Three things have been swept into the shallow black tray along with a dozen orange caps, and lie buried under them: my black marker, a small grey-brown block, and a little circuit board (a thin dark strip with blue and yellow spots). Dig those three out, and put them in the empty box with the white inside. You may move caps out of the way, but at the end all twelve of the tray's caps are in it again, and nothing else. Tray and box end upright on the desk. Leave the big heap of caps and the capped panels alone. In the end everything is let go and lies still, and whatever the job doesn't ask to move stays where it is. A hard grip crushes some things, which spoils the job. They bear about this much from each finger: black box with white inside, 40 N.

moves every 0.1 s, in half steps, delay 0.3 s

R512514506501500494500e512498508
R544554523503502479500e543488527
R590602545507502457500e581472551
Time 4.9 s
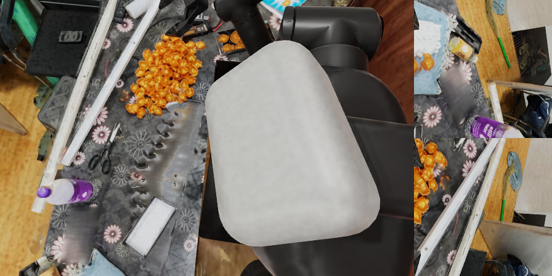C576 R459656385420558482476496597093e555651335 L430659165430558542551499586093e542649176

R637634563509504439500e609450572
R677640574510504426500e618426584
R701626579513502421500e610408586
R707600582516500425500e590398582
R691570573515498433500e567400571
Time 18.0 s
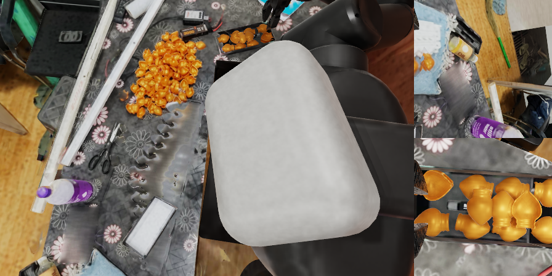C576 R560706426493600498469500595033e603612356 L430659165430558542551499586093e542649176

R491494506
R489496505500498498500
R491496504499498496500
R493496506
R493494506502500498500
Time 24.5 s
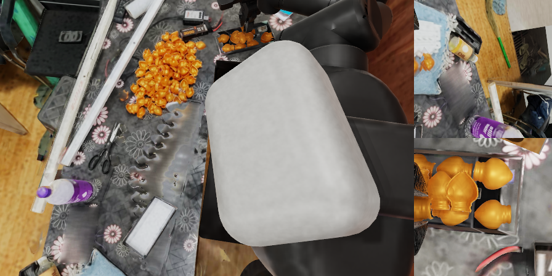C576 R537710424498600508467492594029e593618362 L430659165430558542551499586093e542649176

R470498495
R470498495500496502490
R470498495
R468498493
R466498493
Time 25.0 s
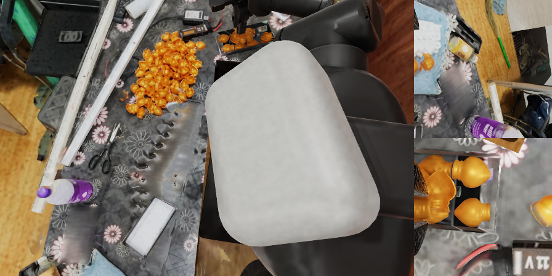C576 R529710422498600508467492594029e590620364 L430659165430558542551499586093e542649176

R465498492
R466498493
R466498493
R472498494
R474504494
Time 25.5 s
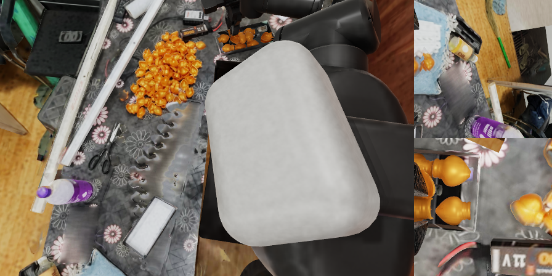C576 R522710420497600508466492594029e586621366 L430659165430558542551499586093e542649176

R472510494500498500490
R470512495
R472510496
R483516498
R492524502500498502490
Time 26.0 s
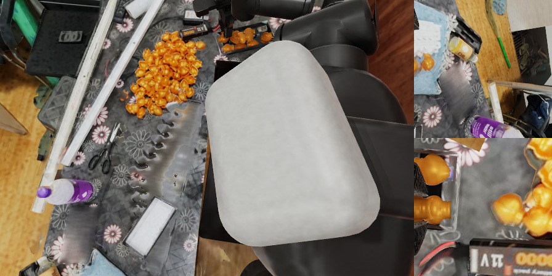C576 R516712418497600508465492593029e581623368 L430659165430558542551499586093e542649176

R498520500
R500514498
R496512501
R498508500
R498504498
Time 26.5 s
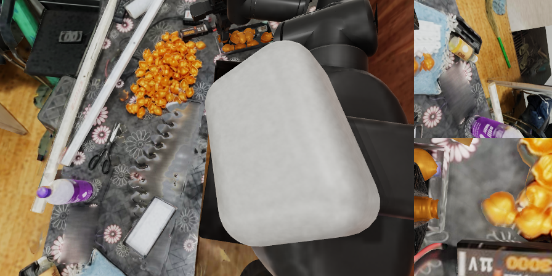C576 R513716418497600508464491593029e579625368 L430659165430558542551499586093e542649176

R498502498500500500514
R498502498500500500505
hold
hold
hold
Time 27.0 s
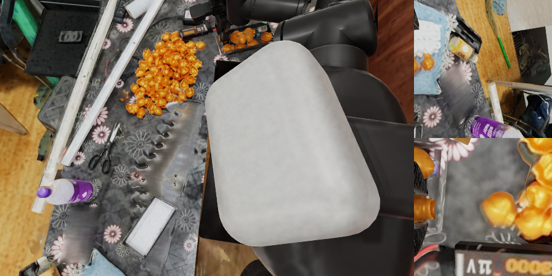C576 R513717418497600508464492593033e578625368 L430659165430558542551499586093e542649176

hold
R500484500
R500470498
R528456508499500506500
R557452516499502513500
R561472515498504509500
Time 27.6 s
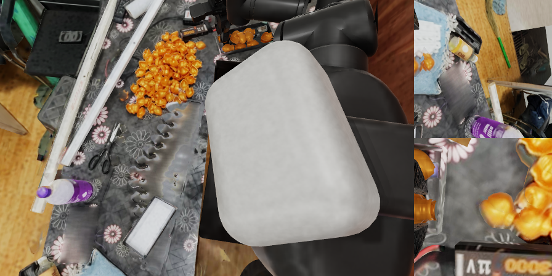C576 R513716418497600508465492593034e579625367 L430659165430558542551499586093e542649176

R543490511499504506500
R530496507497502507500
R532498507
R533498509499502504500
R532498507499502506500
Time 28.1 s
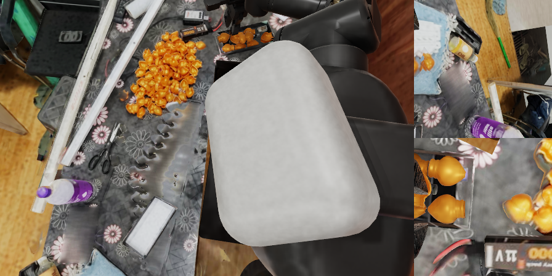C576 R522709420489599506466490593034e589622362 L430659165430558542551499586093e542649176

R535498508499504506500
R533498509
R531498509497502505500
R530498507497502507500
R535498510499504504500
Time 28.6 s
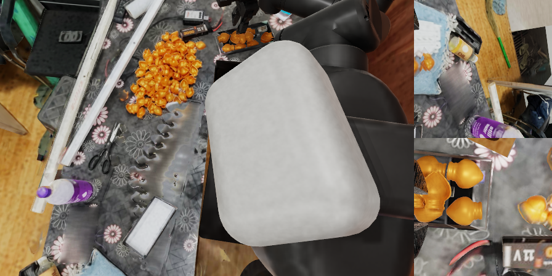C576 R529708422484599505467490594034e595621358 L430659165430558542551499586093e542649176

R535498508499502504500
R533496509499502506500
R535498508499502506500
R533498509499502504500
R533498509499504504500
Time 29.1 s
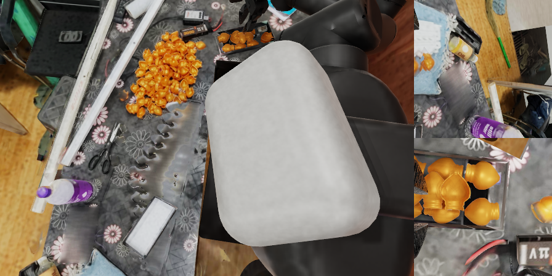C576 R536708423479598504469489594034e598620355 L430659165430558542551499586093e542649176

R530496507497502505500
R532498507497502505500
R533496509499502504500
R535498508499502506500
R535498508499502506500
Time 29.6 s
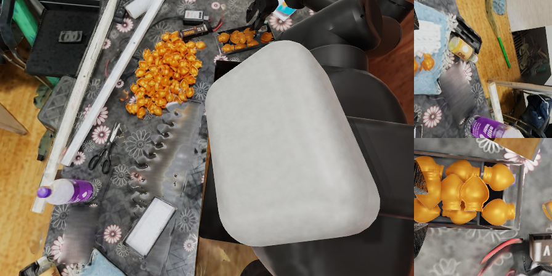C576 R543707425474596503470489595034e601619352 L430659165430558542551499586093e542649176

R537498508499504504500
R533496509499504504500
R531496509499502504500
R520498506
R519498504498502502495
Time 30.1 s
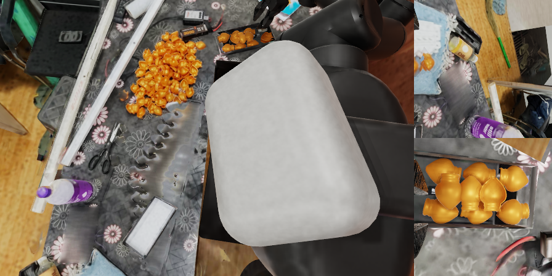C576 R550707427469595502472489595034e603618351 L430659165430558542551499586093e542649176

R519498504499502504495
R526498504499502504500
R521498503
R522498505498502502500
R517496504
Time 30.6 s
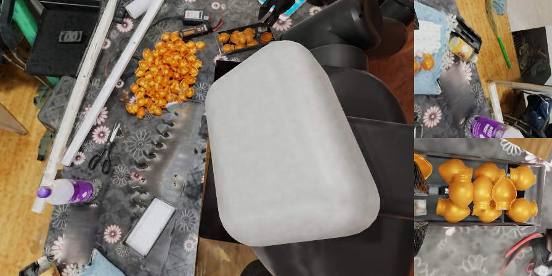C576 R555707428465594502473488596030e603617350 L430659165430558542551499586093e542649176

R515496505498502502500
R511496504
R513498505
R511496504500500502500
R511496504
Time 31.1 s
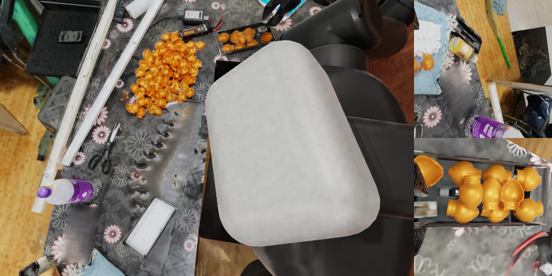C576 R559707429463593501475489596030e604617350 L430659165430558542551499586093e542649176

R511496504498500502500
R511496504
R510496506
R507496505500500502500
R509496504
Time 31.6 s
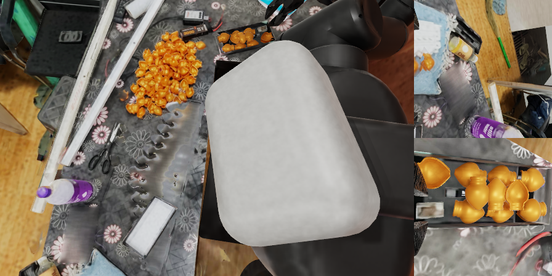C576 R562707429462592500475489596030e603617351 L430659165430558542551499586093e542649176

R509496504500500502500
R509496504499500504500
R509496504
R505498503
R498496502
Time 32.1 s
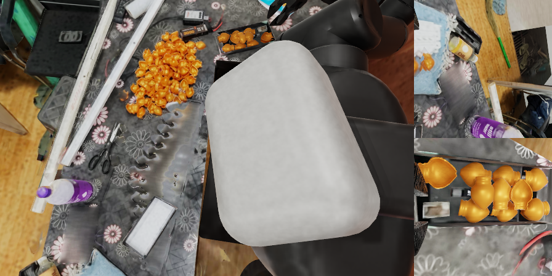C576 R564707430460592500475489596030e603616351 L430659165430558542551499586093e542649176

R497496503
R497496503
R498496502
hold
hold
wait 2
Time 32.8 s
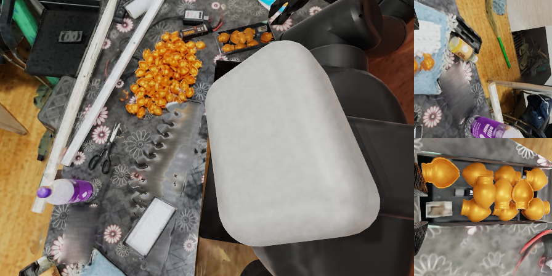C576 R565706430459591500475489596030e603616352 L430659165430558542551499586093e542649176

R494508499
R492518500498498498500
R490524500
R490522500
R491520498498498498500
R493516497
R494512499
R495514497
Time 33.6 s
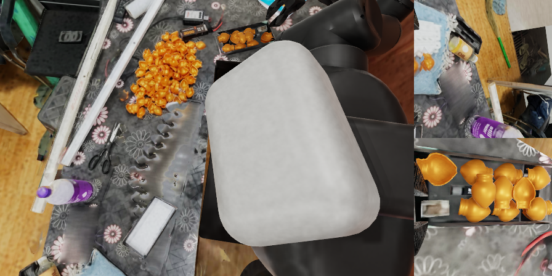C576 R563710431460592498474490596030e600618354 L430659165430558542551499586093e542649176

R494514499
R496514499500498500500
R496512499
R496510499
R496510499
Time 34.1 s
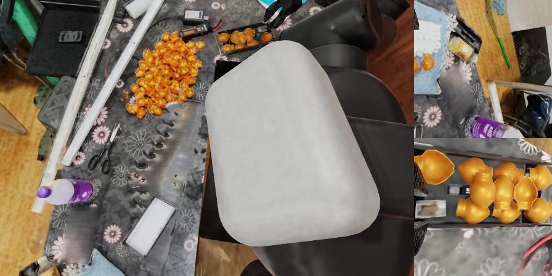C576 R562713431460592497473491596030e598619356 L430659165430558542551499586093e542649176

R496510499
R496512499
R496510499
R496510499498498500500
R496510499
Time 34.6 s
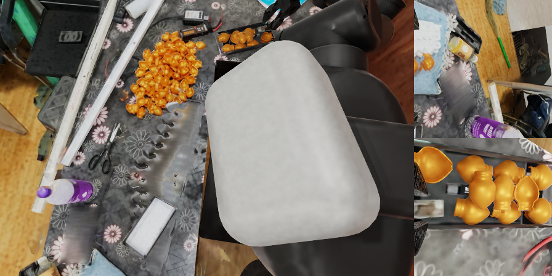C576 R561715431460592497473491596030e597620357 L430659165430558542551499586093e542649176

R496510499
R495512497
R498510498
R500506498
hold
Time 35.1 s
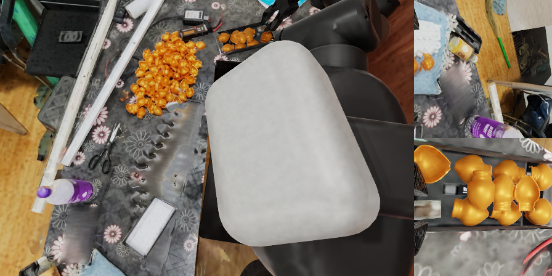C576 R560717431460591496472492596029e595620358 L430659165430558542551499586093e542649176

R500502500500500498482
R500502500500500498482
R498502498500500500487
R500502498500500500489
R500502498500500500489
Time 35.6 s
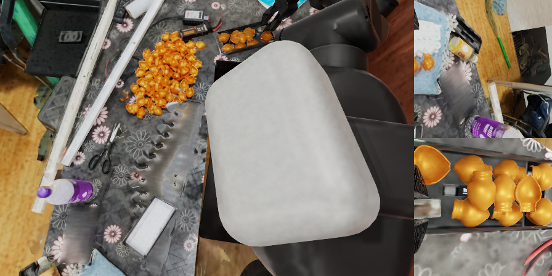C576 R559718431460592496473492596024e595620358 L430659165430558542551499586093e542649176

R500502498500500500489
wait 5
R504472499
R506442499
R486426483502498500490
R463426463502496500490
R441428448500492502490
R434430445500492502490
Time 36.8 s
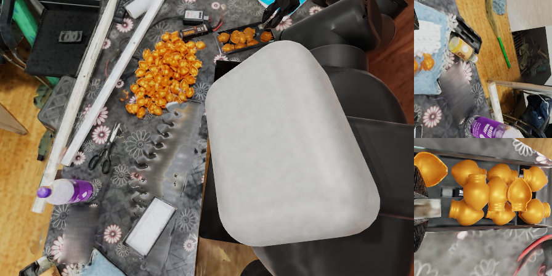C576 R559711430460592496473492596023e599619355 L430659165430558542551499586093e542649176

R431432442500492500490
R433432441500492500490
R433432441500492502490
R433434441500494502490
R433434441500494500490
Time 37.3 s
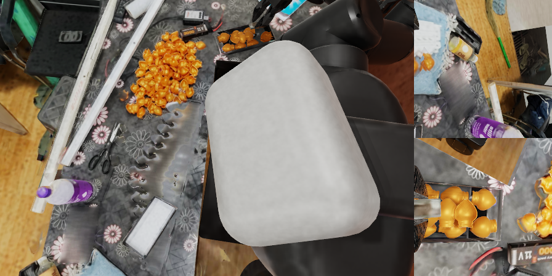C576 R544694416460592494469493595023e607615345 L430659165430558542551499586093e542649176

R433434441500492500490
R431434442500492502490
R431434442500492502490
R429432442500492502490
R427432443500492502490
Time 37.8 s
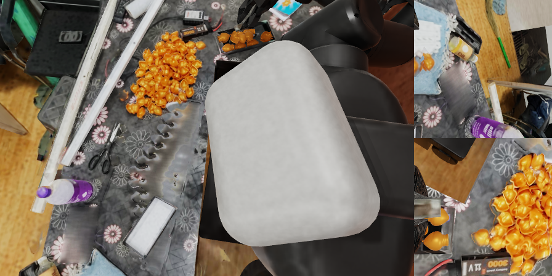C576 R527678401460591491465494594023e609614344 L430659165430558542551499586093e542649176

R427432441500492502490
R427432441500490502490
R455460465502492502490
R485486489
hold
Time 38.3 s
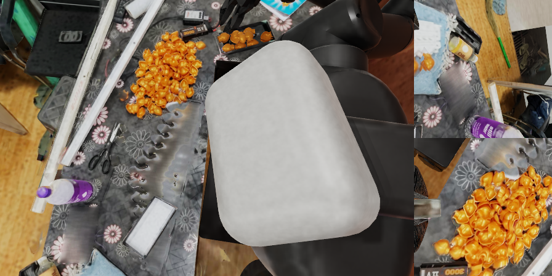C576 R510662386460591489461495592023e605614351 L430659165430558542551499586093e542649176

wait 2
R498502498e498502500
R491510496496502501490e496508499
R480520486491502504490e491516498
R471530480489504507490e487524495
R463540472488506509490e481534490
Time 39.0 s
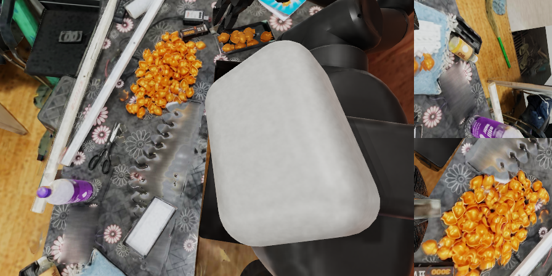C576 R506659383460591489459494591023e602614356 L430659165430558542551499586093e542649176

R454550461484506510490e477540489
R445556449479506509490e469546489
R434562437477504509490e460550489
R425564425476504510490e456554486
R420564410475502508490e449556483
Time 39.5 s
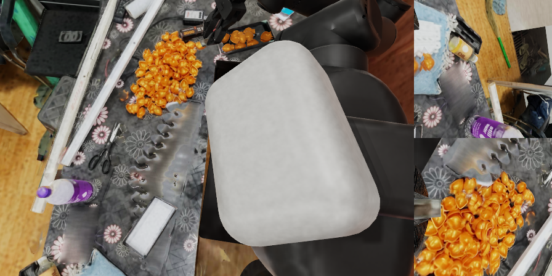C576 R496668376453586481464501593023e598621354 L430659165430558542551499586093e542649176

R414562392475500508490e443556482
R408560377475498506490e438556479
R407556363476496503490e429554477
R406546347478492503490e425550476
R413538333480488503490e420546475
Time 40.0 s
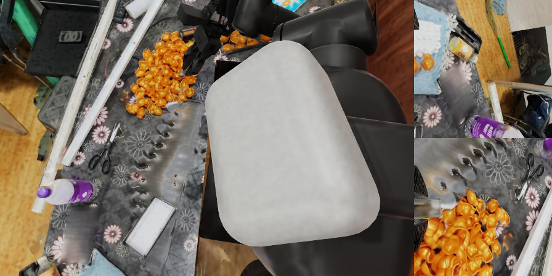C576 R477685355446577466467517593023e585635349 L430659165430558542551499586093e542649176

R419528324484484502490e418540474
R430522317488482501490e414534473
R439512315492478502490e412528473
R456508317496476501490e412522473
R468504325502474500490e410516473
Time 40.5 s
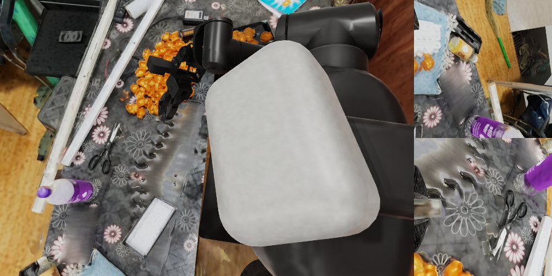C576 R455696315449570450460531586023e566646343 L430659165430558542551499586093e542649176

R482502332506472501490e410510473
R493500344509472504490e417504476
R505504361513472505490e423498477
R514506380518472506490e425494476
R518508398520472508490e430492479
